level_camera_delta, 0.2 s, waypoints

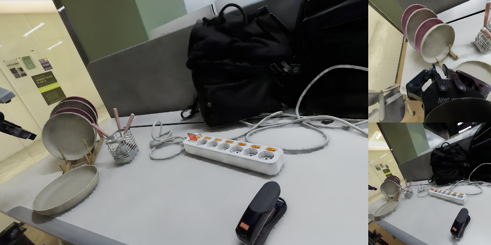R -625 142 620, -3 73 68, 83 40 -40, 29. Camera 356, -11 38 92, 96 29 0

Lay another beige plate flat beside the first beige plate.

R500456560536525541501
